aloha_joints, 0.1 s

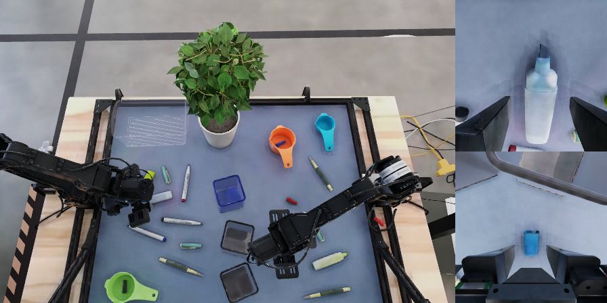R joints 24 115 76 -51 0 -159, -150 -131 27, 0 0 -100, 100 6 0, 47. L joints -8 61 21 -33 -8 157, 1 270 24, 10 -32 -94, 96 29 1, 46. Camera -295 29 1035, 41 -1 -91, -1 -100 1
[-0.137, 1.061, 0.361, -0.584, -0.143, 2.744, 0.58, 0.426, 1.999, 1.325, -0.893, 0.003, -2.772, 0.59]

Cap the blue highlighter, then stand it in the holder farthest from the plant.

[-0.137, 1.061, 0.361, -0.584, -0.143, 2.744, 0.57, 0.424, 2.003, 1.305, -0.864, 0.004, -2.777, 0.57]
